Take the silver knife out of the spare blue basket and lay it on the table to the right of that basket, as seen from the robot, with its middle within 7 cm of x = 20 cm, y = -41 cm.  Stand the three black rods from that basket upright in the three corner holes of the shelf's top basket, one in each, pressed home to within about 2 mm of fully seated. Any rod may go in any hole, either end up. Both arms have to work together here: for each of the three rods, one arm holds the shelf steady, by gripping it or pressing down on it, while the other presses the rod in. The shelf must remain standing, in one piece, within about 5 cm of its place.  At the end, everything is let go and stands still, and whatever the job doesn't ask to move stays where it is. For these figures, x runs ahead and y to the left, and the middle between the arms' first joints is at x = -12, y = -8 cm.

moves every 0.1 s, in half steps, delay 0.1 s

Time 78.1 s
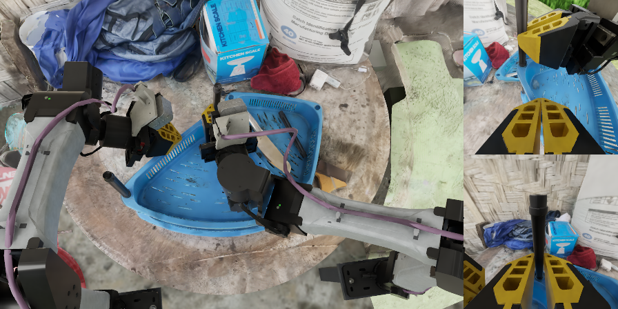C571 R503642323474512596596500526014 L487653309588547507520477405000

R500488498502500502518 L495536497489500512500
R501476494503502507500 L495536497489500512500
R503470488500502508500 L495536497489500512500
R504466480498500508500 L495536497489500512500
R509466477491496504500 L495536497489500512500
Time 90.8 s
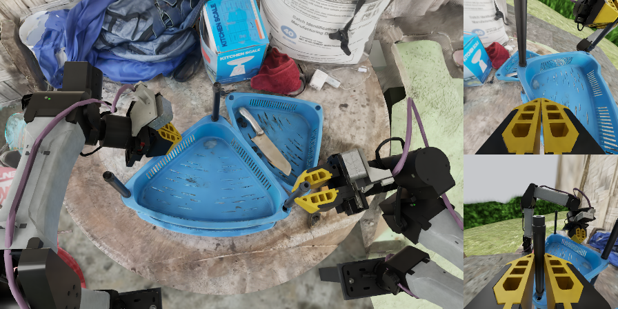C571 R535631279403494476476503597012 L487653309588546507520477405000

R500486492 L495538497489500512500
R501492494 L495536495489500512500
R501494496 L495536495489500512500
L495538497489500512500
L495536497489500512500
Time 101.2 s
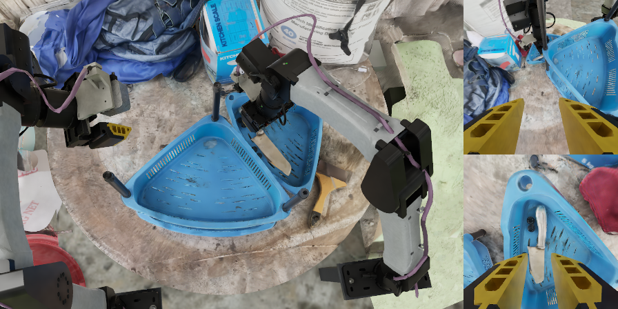C571 R531690338493599508580501561034 L464638314569568525523511403049

R503502503
L502498500
L502496500
L504496501
L504496501
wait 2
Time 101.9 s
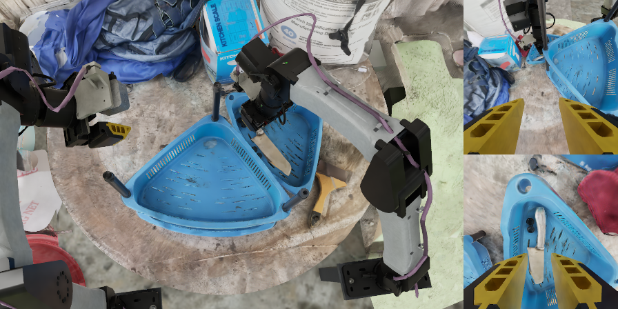C571 R531690338493599508580501560034 L464638314570567524523511403049

hold
hold
hold
R504522499500504500500
R507538497
R509550496500506500500
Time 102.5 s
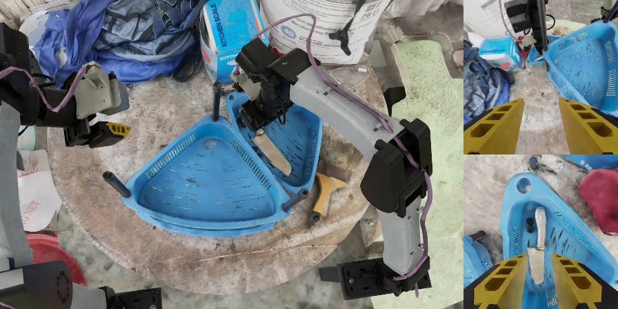C571 R531691338493599508580501560034 L464637314570567525523511403049

R506534501
R500524510505504503500
R497518512505502503500
R498522510
R501524506
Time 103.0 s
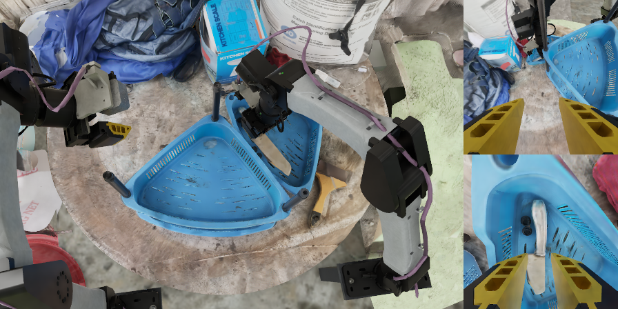C571 R532698337494600507581501559034 L464637314570567525523511403049

R503524505
R503524503
R503524505
R503524505
R503522505
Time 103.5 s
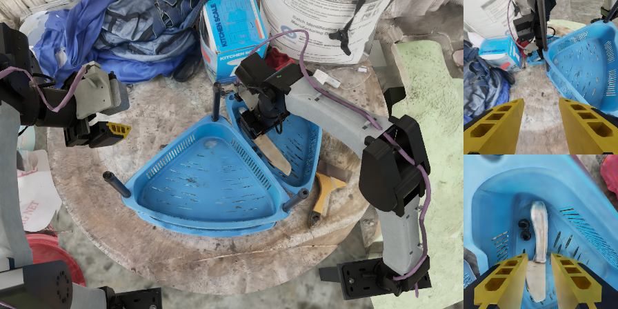C571 R531701337494600508581501559034 L464637314570567525523511403049

R503516503
R503510503
R504508501
R506508501
R504506501
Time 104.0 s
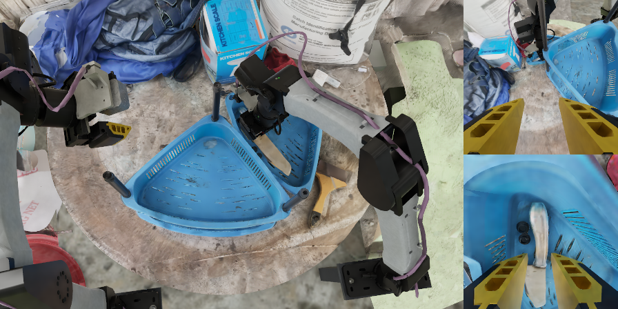C571 R531703338494600508581501559034 L464637314570567525523511403049

hold
hold
hold
hold
hold
R502500498500500500466
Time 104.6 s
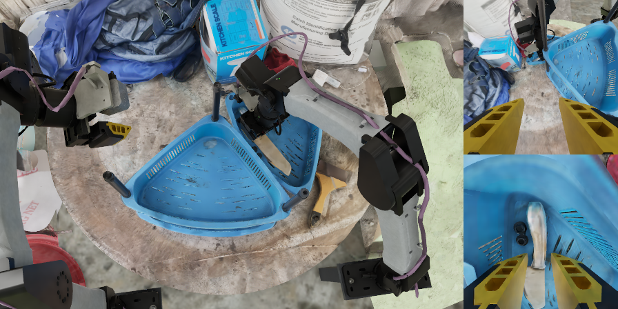C571 R532703338494599508581500558034 L464637314570567525523511403049

R500500498500500500466
R500500500500500500481
R500500500500500500481
R500480500500500500481
R500462500
R500432500
R498404502
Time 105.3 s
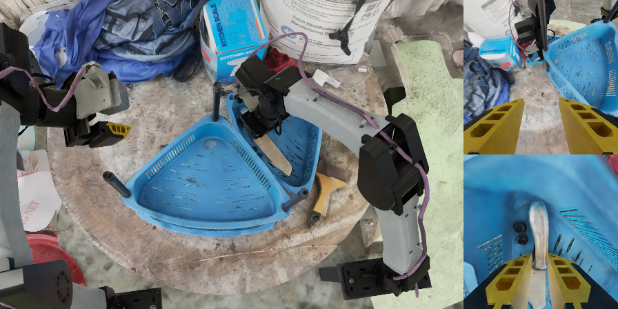C571 R532703337494600507581500558021 L464637315570567525523511403049

R497380505
R500368502
R519376498
R536386493500502500490
R567416492498506500490
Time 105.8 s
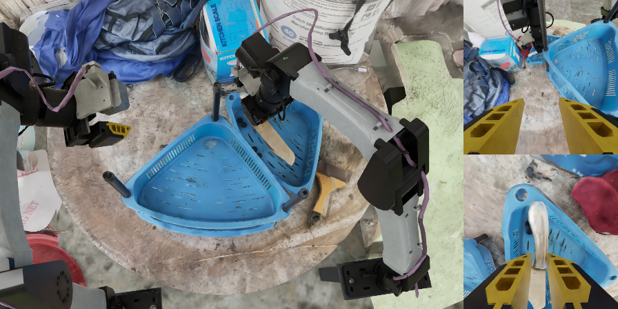C571 R531687340494599508582500558021 L464637315570567525523511403049

R585428494502508500490
R582434497505508503490
R580442499507506506490
R575452504509504506490
R577460504509502506490
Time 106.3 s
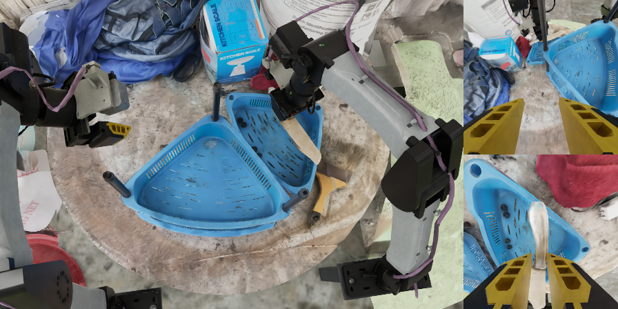C571 R548682339497600505587500549021 L464637315570567525523511403049

R579460511509502506490
R577458514511502506490
R575458514513502507490
R576460510513502507490
R576460510513502507490
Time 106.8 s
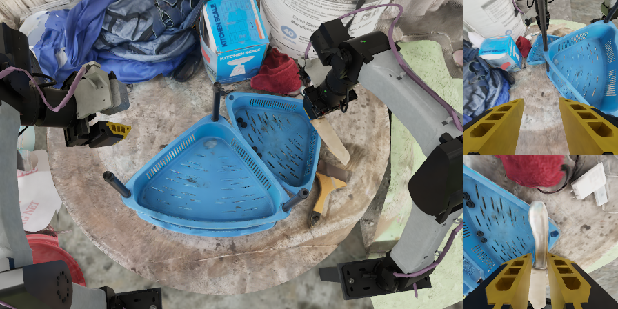C571 R567682341499600504591500542021 L464637315570567525523511403049

R575460512513502507490
R577464514513502507490
R577466512511502506490
R571466511511502506490
R561482509511500506490
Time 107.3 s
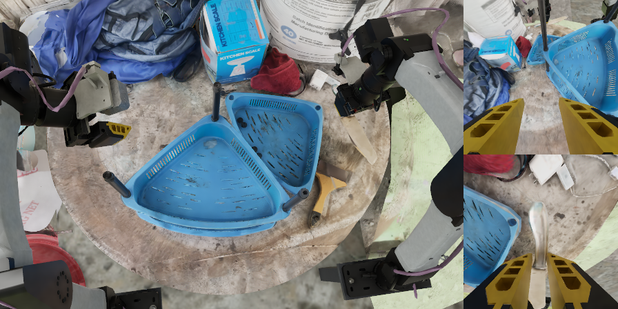C571 R586682342499600504594499534021 L464637315570567525523511403049

R554498507511498504490
R529524506511494506490
R508540510513492507490
R493524515515492505490
R487530522515492505490
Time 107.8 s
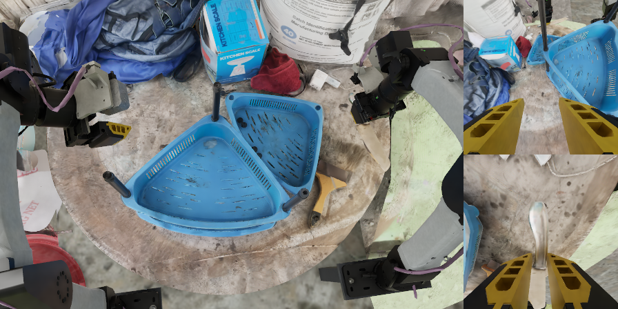C571 R597691340500600502595499530021 L464637315570567525523511403049

R486538528517492506490
R485536521513492507490
R486534517509492506490
R486530519509494506490
R486526519509494506490
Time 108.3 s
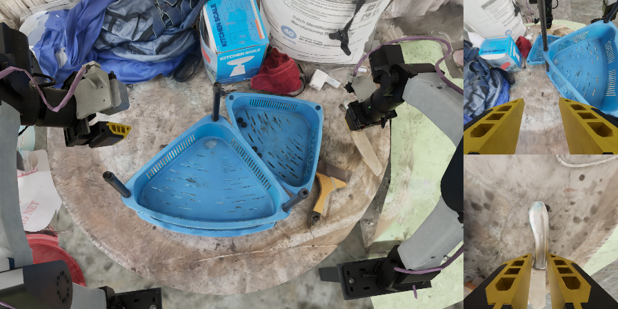C571 R597700341499600506595499531021 L464637315570567525523511403049

R487524514507494506490
R487516514505494505490
R487508514505494505490
R488506510503494505531
R488504508503494505531
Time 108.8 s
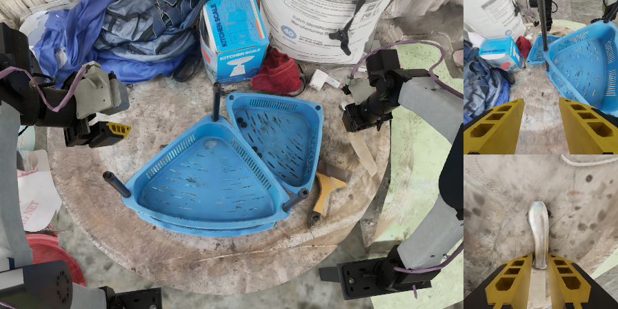C571 R597704342499600508595498531024 L464637315570567525523511403049

R488500508503494505524
R487496501501494504500
R487472501501494504500
R487450501501494504500
R487416501501494504500
R487384505503494505500
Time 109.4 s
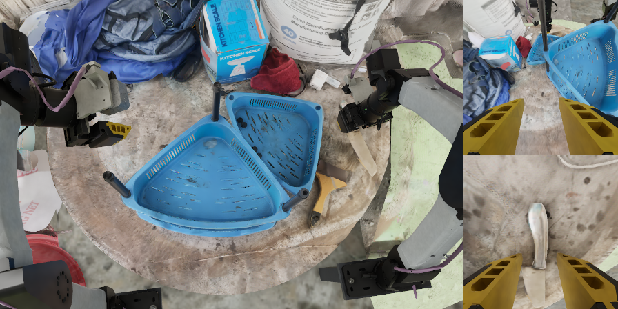C571 R597703343499600508595498531050 L464637315570567525523511403049

R487366505505494505500
R488362499505494505500
R488388489501494504500
R489416483499494504500
R490446479497494503500
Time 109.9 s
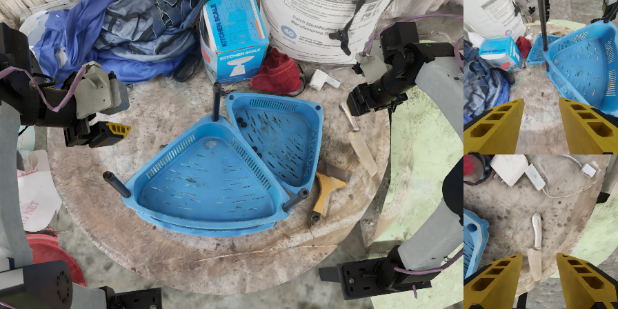C571 R596685346499599511595498531050 L464637315570567525523511403049

R489458483499494504500
R488462491503494505500
R488460499507494506500
R487460503507494506500
R487460503509494506500
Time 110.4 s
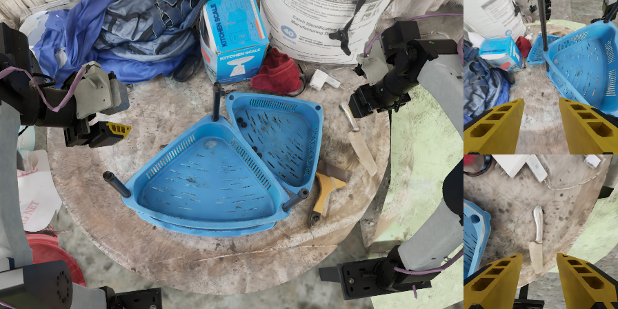C571 R596684344499600506595499531050 L464637315570567525523511403049

R489464504509494504500
R492476500505496503500
R494490501
R496502501
R498508500
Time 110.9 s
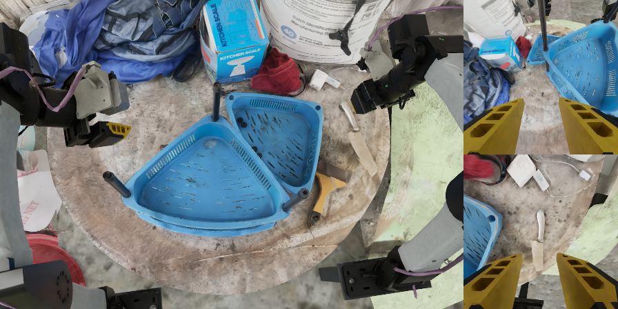C571 R595678344497599511594500533050 L464637315570567525523511403049

R500508500
R500508500
R502508500
R502506500
R500506500
R500506500
R502506500
R500506500
R500506500
R500506500
R500506500
R500504498
R500502500
R500500500
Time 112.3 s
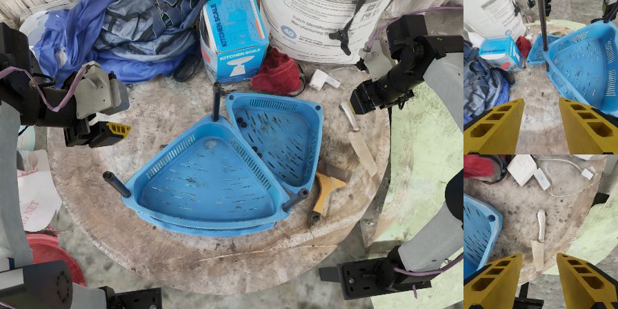C571 R595679344497599510594500534050 L464637315570567525523511403049

hold
hold
hold
hold
hold
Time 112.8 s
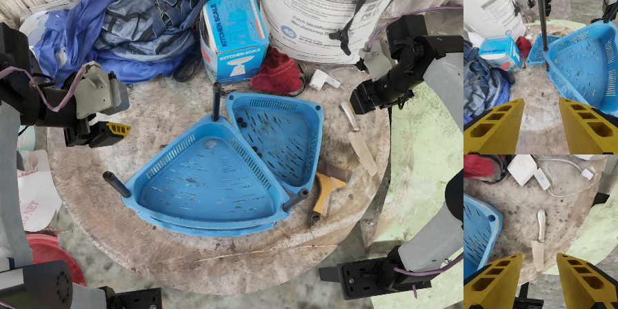C571 R595679344497599510594500534050 L464637315570567525523511403049

hold
hold
hold
hold
hold
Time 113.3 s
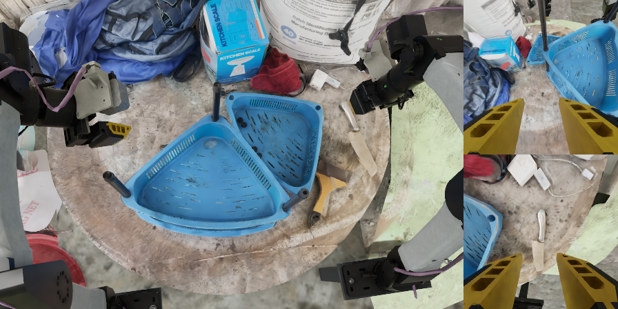C571 R595679344497599510594500534050 L464637315570567525523511403049

done
